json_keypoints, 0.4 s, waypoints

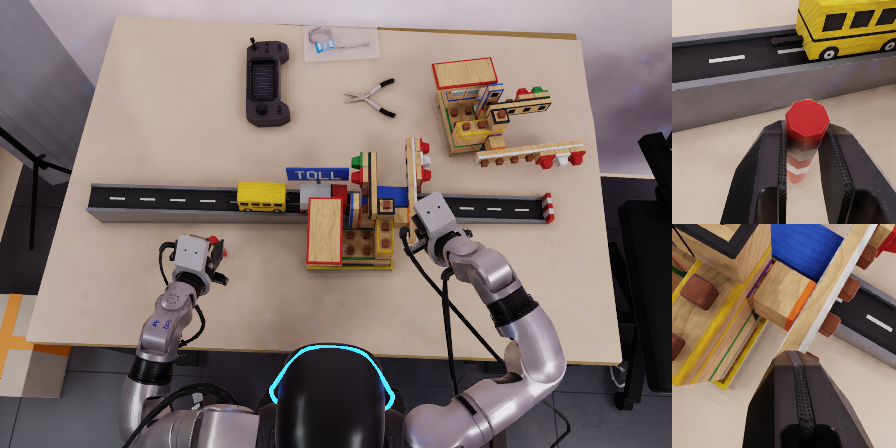R 358 -142 124, 53 35 -77, 54 -84 -1, 0. L 325 240 91, 86 -18 -49, -21 -98 -1, 17. Camera 49 -6 985, 34 2 -94, 6 -100 0
{"right": {"points": [293.8, -183.9, 216.9, 352.1, -133.4, 124.4, 363.0, -150.2, 124.3]}, "left": {"points": [222.1, 261.1, 148.9, 321.0, 222.0, 90.4, 328.6, 257.9, 90.8]}}

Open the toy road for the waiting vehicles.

{"right": {"points": [293.4, -182.9, 216.2, 352.0, -132.5, 123.8, 362.9, -149.3, 123.7]}, "left": {"points": [220.5, 263.7, 140.4, 320.6, 234.0, 80.5, 324.6, 253.6, 80.7]}}
